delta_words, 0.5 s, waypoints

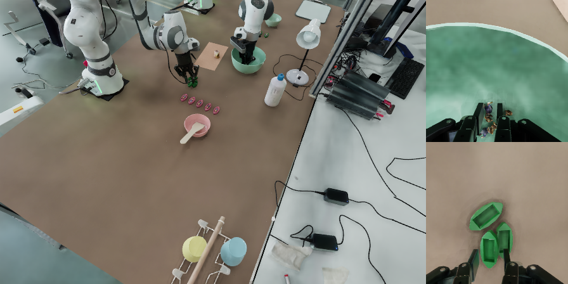R -72 853 993, 21 97 -12, 94 -24 -24, 36. L 242 857 1161, -1 100 0, -53 -1 85, 21. Camera 883, 5 82 57, 100 -6 0

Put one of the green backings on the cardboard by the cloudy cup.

R right 1 down 8 away 4 tipaway 1 open 1 L right 3 down 4 near 1 cw 1 tipright 1 open 1
